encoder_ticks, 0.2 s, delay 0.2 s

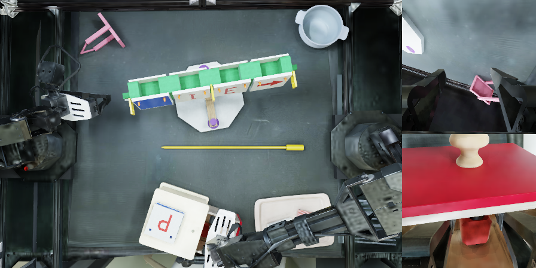R joints 28 28 -3 2 54 -136, -242 -27 44, -11 12 -99, -95 27 14, 42. L joints 19 -42 70 37 32 -94, 135 280 103, 46 -41 -78, 16 91 -38, 62. Camera 4 -9 862, 4 1 -100, 0 -100 -1
2362,2367,2016,2070,2666,505,42,2268,1569,2840,2468,2410,978,62

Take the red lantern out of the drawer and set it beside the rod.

2364,2352,2039,2044,2630,517,44,2268,1569,2840,2468,2410,978,62
